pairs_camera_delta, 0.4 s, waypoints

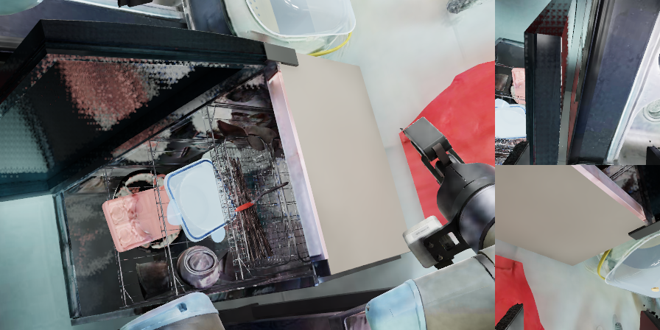R 237 -15 656, -6 -40 92, -62 -70 -35, 88. L -155 -232 582, -30 17 94, -36 -93 6, 88. Camera 1222, 67 -29 -68

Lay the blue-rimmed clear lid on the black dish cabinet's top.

L: position x=-23 y=+55 z=+55 rotation rx=-5.3 ry=+1.5 rz=+4.5
